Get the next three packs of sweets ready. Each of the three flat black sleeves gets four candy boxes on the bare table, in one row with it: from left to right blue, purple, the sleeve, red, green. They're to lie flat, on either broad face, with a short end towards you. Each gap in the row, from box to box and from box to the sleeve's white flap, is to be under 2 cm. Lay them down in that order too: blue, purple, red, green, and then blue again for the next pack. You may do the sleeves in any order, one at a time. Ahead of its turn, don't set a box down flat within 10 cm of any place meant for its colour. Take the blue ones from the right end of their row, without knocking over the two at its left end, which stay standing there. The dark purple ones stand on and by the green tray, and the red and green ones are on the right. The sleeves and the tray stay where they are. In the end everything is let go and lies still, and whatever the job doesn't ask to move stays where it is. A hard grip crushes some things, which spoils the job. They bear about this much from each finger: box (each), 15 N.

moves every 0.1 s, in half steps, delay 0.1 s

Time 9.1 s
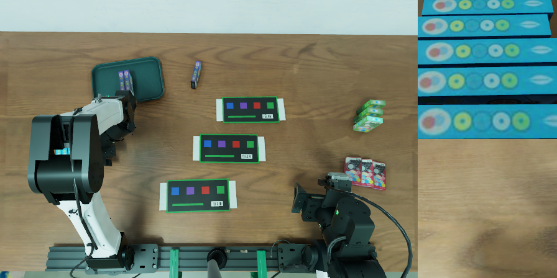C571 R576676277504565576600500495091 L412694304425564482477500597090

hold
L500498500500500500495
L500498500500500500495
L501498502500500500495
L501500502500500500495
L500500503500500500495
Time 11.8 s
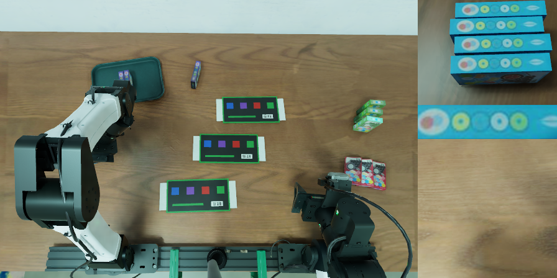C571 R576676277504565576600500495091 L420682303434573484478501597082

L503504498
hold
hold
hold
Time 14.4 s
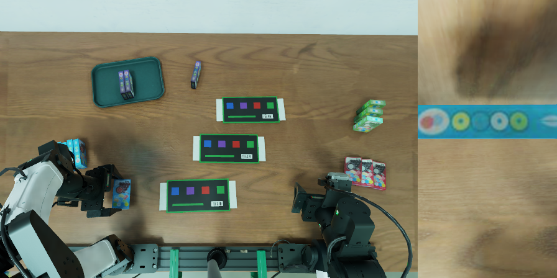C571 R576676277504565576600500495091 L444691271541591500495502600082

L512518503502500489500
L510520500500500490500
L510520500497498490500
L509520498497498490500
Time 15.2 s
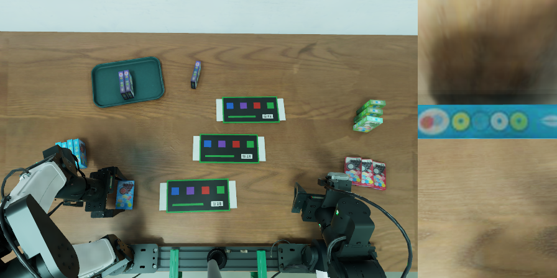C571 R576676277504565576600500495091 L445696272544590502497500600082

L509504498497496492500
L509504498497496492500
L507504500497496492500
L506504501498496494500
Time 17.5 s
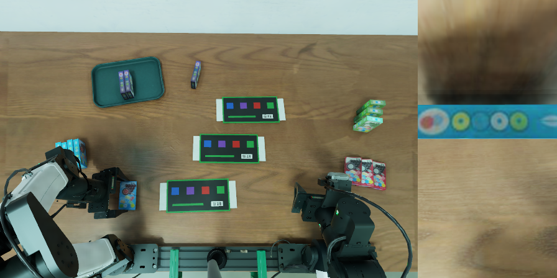C571 R576676277504565576600500495091 L447696271546589502494501600082

hold
R526500505490504493495 L503506500
R553500510478510484495 L506512501
R569498515470510477495 L506510498499500498508
R567482519474502475495 L504506495496500498508
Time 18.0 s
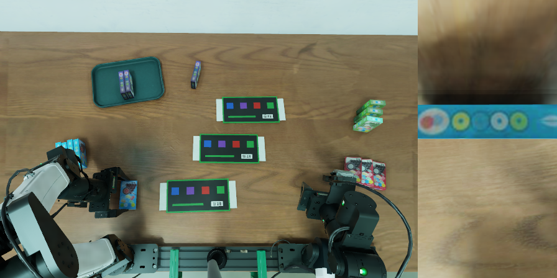C571 R582679277512573568599495487086 L447697272546589503495499600083

R571474524477502472495 L503494500496500498505
R574474525476502471495 L501482504
R578476524474504469495 L499464508
R586476525472508466495 L495448514
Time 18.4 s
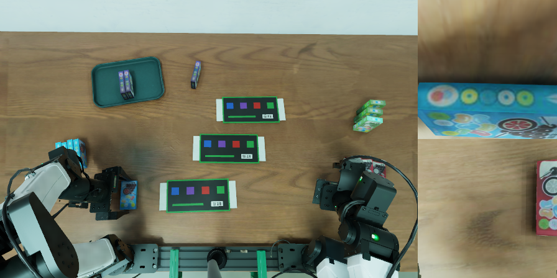C571 R593679280522582553598483486078 L448696271547588500496502600089

R582490526471512464495 L490436527506502505500
R578504527472514463495 L489430536508504507500
R556500515481512472495 L488444557515516514495
R534488509493508480495 L485460576518524521495
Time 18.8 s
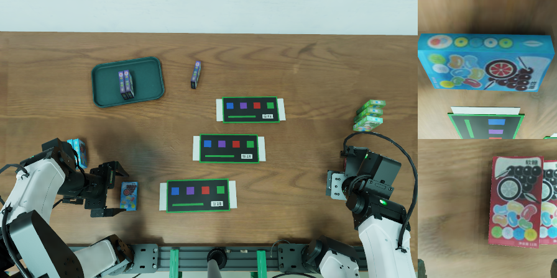C571 R603683283535587535594468487071 L448687274546589501498500600088

R524470515504504485495 L484474582518530524495
R516470518506502488495 L481482584518532527495
R513472518506500491495 L477490582516532528495
R512474519507500492495 L477492582518536531495
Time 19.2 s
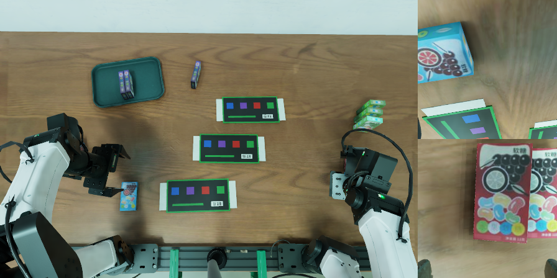C571 R605683282540586531592463486064 L448682286537593505515489598081

R508480514506500495495 L475492584518538531495
R505490506 L477490582518538534495
R502494503 L475492584518538534495
R500496503 L475490584518538534495
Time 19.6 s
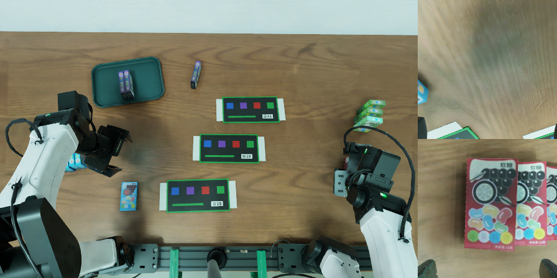C571 R606681284542585533591461485059 L447680299526596510535481592074

R500496503 L473492583518540534495
L474492585519540536495
L475492584521540534495
L475490584519540536495
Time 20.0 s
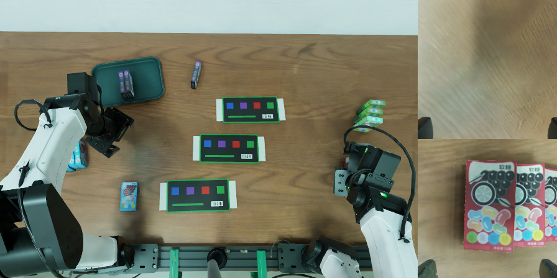C571 R607681284542584533591461485059 L446679312515597517555477580067

L475490584518540534495
L476490588519542536495
L476490588519542536495
L476490588518542537495
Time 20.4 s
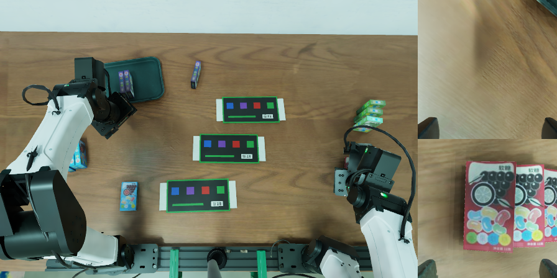C571 R607680284542584534591461485059 L444677324506596527573477565059

L477488590518540537495
L477490590518540537495
L480494563512530529495
L481496557509526526495
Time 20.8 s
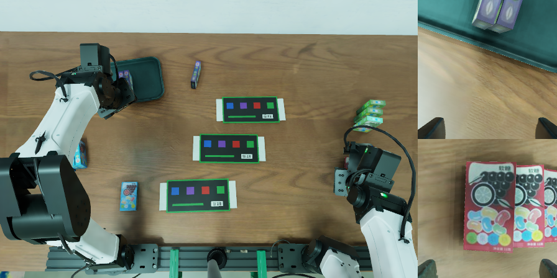C571 R607680284542584534591461485059 L443675337499593538587482546052

L481496557511524524495
L483494563512522523495
L486496548508520521495
L486504541507518520495
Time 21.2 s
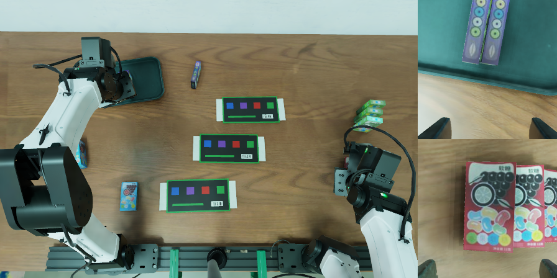C571 R607680284542584534591461485059 L442674344497590544593487535045

L487510535506516518495
L486516531505514516495
L488520527504512515495
L487522522502512516495
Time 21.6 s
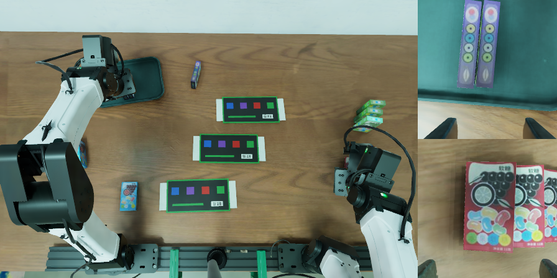C571 R607680284542584534591461485059 L442674349495587549596490527038

L486528518499512516495
L488532514499510516495
L489532508497506512495
L490532500494504509500
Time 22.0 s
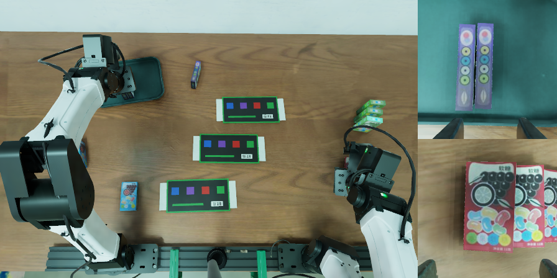C571 R607680284542584534591461485059 L441674352495584553597493522031

L490530497493502508500
L490530497493500508500
L489528498492500506500
L489528498492500506500
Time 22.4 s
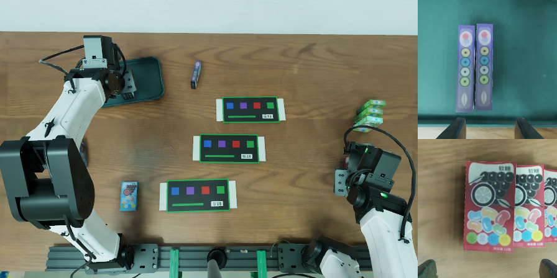C571 R607680284542584534591461485059 L441675352494584553598494520029

L492522499494500505500
L493508500
L494500502
L496498501
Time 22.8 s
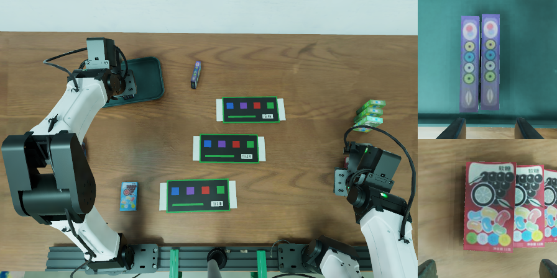C571 R607680284542584534591461485059 L440678352493586551598497520029

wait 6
L500496503
L501496504
L501496504
L501496504
L500496503
L501496502
L501496502
hold
L504516495494500499500
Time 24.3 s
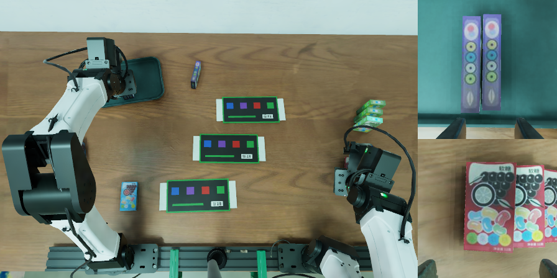C571 R606680284542584534591461485059 L440678352492586550598497520029

L505538486489502498500
L506554481483502498500
L506562475479502496500
L506564475479502496500
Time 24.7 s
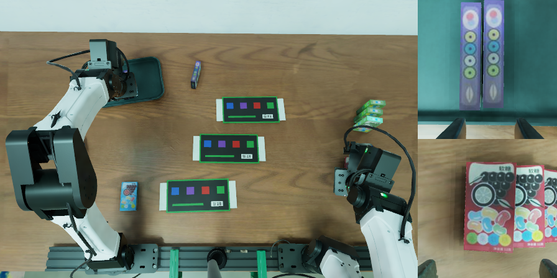C571 R606680284542584534591461485059 L440683351492589546598498520029

L507560480482502496500
L505546494490504497500
L505532506499502498500
L501516522507502500500
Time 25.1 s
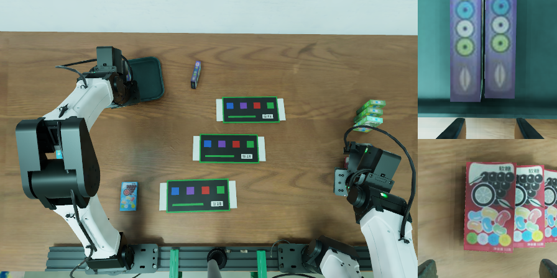C571 R606680284542584534591461485059 L440692348493592537598499520029

L500508530513502500500
L497506530514502502500
L496506528512502503500
L496508521508500504500
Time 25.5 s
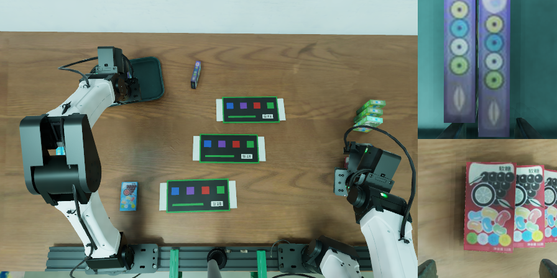C571 R606680284542584534591461485059 L440692353493589544598498520029

L497512510
L496508511505500504495
L495502516508500504495
L493504518508500504500
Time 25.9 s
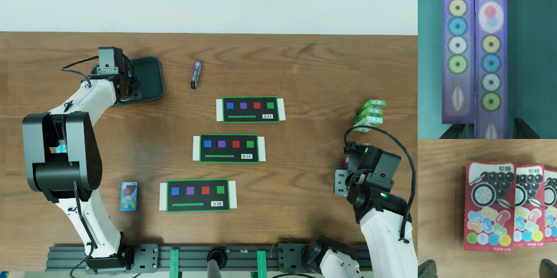C571 R606680284542584534591461485059 L440693356493588548598498519025

L492508516506500505500
L492508513505500504500
L494506509
L496502505
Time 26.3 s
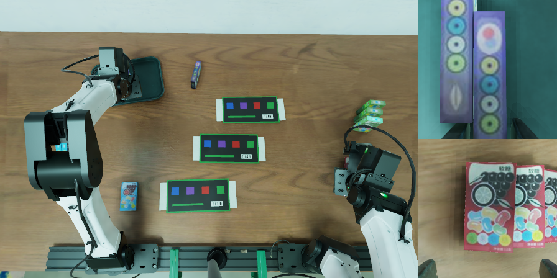C571 R606680284542584534591461485059 L440694358492586550598498519024

L496502505
L496502505
L496500505
hold
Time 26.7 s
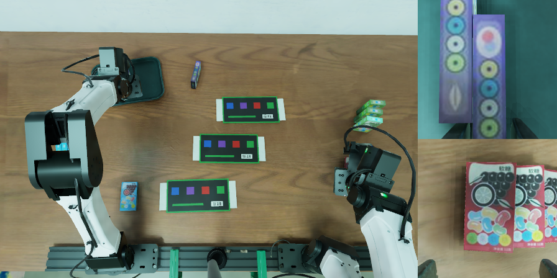C571 R606680284542584534591461485059 L440694359492586551598498519024

hold
hold
hold
hold
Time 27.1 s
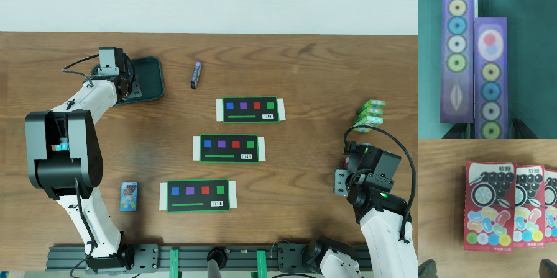C571 R606680284542584534591461485059 L439694359491585551598499519024

L500502500500500500495
L500502500500500500495
L502502499500500500495
L502500499500500500495
L499500498500500500495
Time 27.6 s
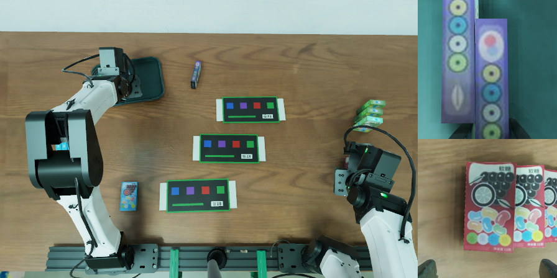C571 R606680284542584534591461485059 L439694359491585551598499519018

hold
hold
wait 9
R506516505494502499500 L506478498
R513530510492504499500 L510454500
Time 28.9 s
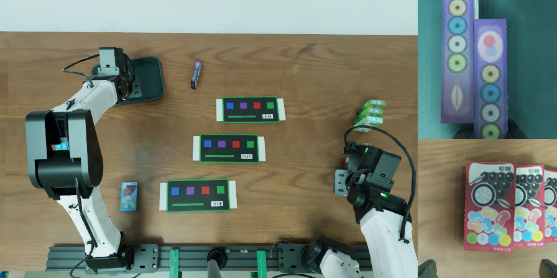C571 R607680284542584534591461485059 L439694359491585551598499519016

R516538511489506498500 L511434502
R516536505488506497500 L509420506
R517528502489506496500 L511410514510498500500
R513518500492504496500 L508412521513498500500
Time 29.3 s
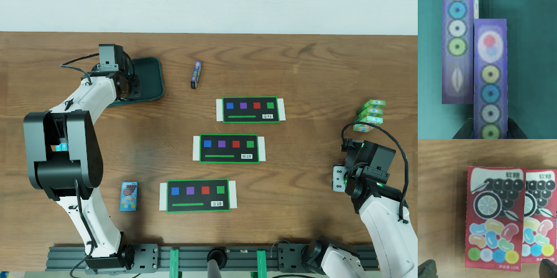C571 R608686287542586530591461486059 L440692357491588546598500519016

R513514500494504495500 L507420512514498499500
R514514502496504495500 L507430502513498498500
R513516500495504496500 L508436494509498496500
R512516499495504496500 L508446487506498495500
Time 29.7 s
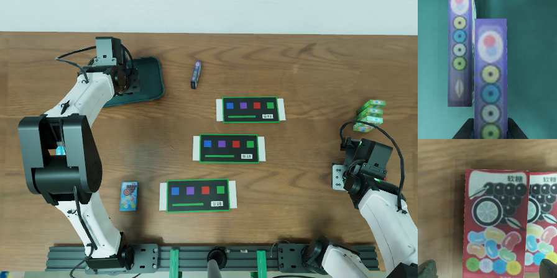C571 R609688288543586528590460486059 L440685358491586549598499518015

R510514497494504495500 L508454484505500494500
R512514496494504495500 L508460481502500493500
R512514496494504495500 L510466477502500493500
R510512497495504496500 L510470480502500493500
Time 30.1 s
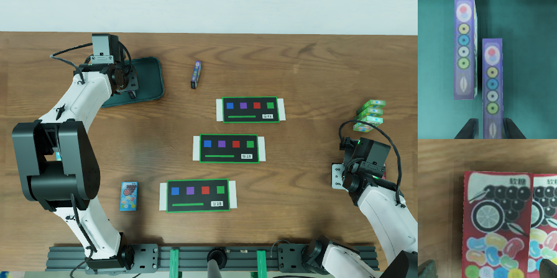C571 R610690289543586526590459486059 L440681357492586551598499518014

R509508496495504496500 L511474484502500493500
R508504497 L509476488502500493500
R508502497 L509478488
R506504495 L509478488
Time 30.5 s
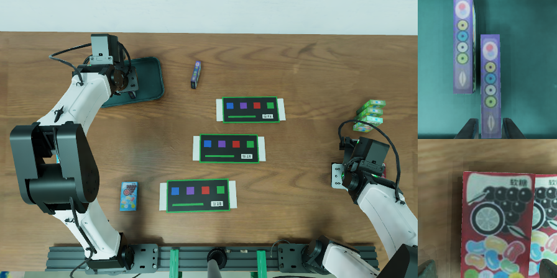C571 R610691289544586525590458486059 L441680357492586551598498518014

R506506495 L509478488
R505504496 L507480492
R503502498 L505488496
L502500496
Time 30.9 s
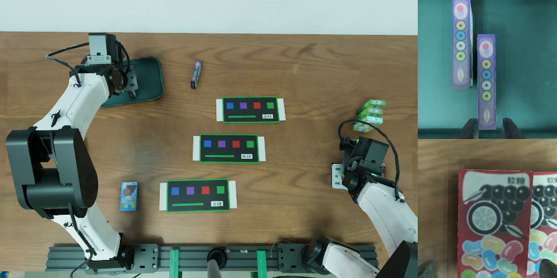C571 R611691288545586524589457486059 L442677356494585552598496518014

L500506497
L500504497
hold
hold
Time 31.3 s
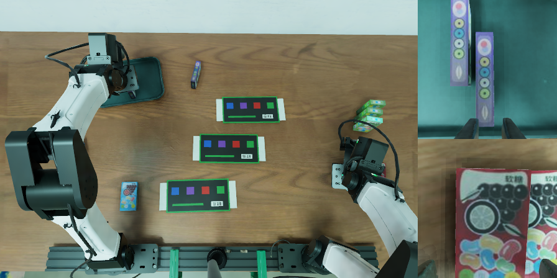C571 R611691288545586523589457485059 L442677355495585552598495518014

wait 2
L498500501498500501521
L498500501498500501521
L500500503501500502510
L499498506
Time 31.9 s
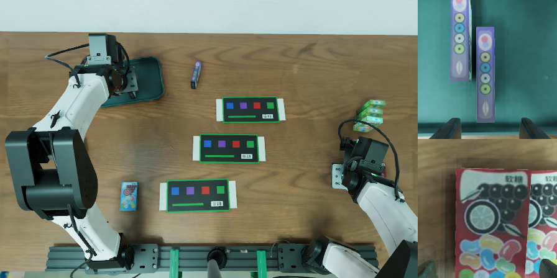C571 R611691288545586523589457485059 L442678354495586551598495518034

L498498504
L498498504
L496520508498500501505
L496542511496500501505
L498542507
L498560504490500503500
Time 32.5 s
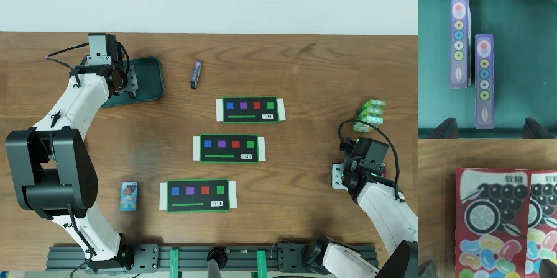C571 R611691288545586523589457485059 L442678356495585552598495518039

L498562504490500503500
L495566504490500503500
L494554502491500502500
L496548501492500503495
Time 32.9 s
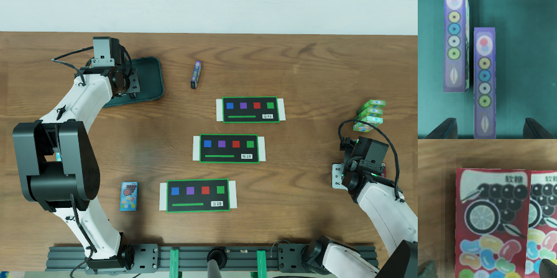C571 R611691288545586523589457485059 L442684356495586550598496518039

L496546501492500503495
L494550499491500504495
L494552499491500504495
L494548499492500503495
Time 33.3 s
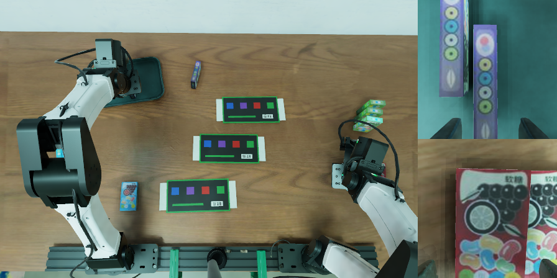C571 R611691288545586523589457485059 L442687357494587549598496518033

L494546499492500503495
L496546498491500504500
L496542495491500504500
L495536496492500503500
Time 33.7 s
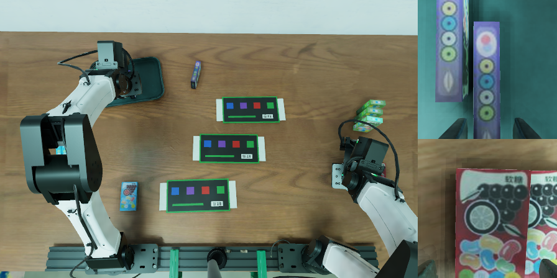C571 R611691288545586523589457485059 L441689357494587548598497519027

L494528499494500502500
L496528498494500502500
L497528500494500502500
L497528500494500502500
L497522500
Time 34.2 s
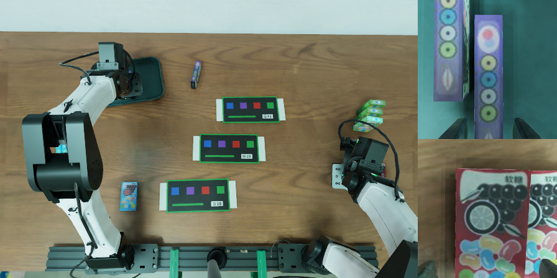C571 R611691288545586523589457485059 L441691357494588547598497519027

L497508502
L498498504
L499496506
L499496506
